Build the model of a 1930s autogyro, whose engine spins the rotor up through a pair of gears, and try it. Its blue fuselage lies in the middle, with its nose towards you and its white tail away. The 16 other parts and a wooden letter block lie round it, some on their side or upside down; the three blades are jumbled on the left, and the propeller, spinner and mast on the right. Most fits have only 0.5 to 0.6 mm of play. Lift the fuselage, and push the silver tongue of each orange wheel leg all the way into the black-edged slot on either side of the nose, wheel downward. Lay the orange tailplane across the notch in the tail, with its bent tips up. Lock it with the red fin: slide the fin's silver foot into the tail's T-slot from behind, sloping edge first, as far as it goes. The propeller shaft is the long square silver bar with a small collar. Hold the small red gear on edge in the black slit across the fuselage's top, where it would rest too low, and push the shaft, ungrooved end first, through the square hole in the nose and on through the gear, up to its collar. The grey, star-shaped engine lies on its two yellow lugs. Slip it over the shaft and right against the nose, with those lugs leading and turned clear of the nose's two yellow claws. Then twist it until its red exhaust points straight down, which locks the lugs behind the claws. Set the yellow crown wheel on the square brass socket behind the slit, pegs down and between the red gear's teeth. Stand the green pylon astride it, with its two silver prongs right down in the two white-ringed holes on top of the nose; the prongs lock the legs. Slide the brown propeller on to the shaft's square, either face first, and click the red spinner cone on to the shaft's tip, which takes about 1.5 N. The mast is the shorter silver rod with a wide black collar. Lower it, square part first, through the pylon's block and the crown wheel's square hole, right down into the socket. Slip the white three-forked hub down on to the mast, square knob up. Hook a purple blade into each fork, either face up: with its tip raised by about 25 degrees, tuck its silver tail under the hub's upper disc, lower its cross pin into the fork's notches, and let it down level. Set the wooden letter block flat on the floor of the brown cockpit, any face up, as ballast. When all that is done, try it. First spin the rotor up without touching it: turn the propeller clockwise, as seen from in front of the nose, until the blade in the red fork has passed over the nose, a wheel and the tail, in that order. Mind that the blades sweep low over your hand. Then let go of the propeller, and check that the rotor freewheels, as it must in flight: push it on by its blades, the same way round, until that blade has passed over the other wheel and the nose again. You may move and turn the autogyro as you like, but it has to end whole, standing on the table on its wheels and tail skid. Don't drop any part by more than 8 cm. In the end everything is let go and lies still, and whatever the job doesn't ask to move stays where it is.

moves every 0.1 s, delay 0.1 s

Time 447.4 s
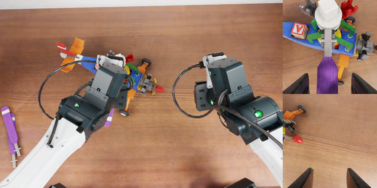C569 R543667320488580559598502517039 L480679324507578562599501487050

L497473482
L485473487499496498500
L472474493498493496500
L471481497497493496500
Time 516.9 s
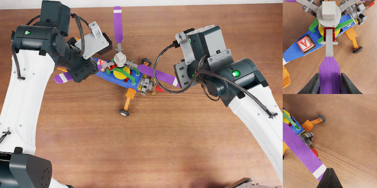C569 R529665333477583551592501539000 L467671335532591525560501420025

hold
hold
hold
L501502500
L502504501
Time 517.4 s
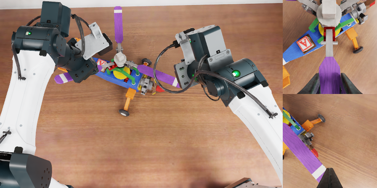C569 R529665333477583551592501539000 L467672335532591525560501420025

L503504502
L504503502
L503502502
L504502501
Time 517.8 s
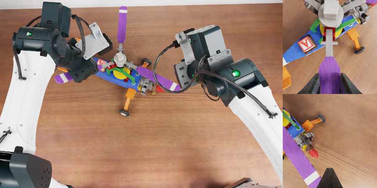C569 R529665333477583551592501539000 L467672335531591526560502420025

L504502501
L504502501
L503502501
L503502501
L503502501
L502502501
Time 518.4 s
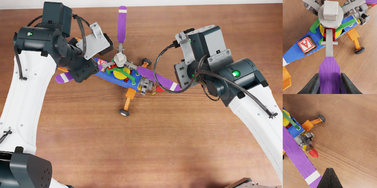C569 R529665333477583551592501539000 L467672336531591526560502420025

L501502501
L500502501
hold
hold
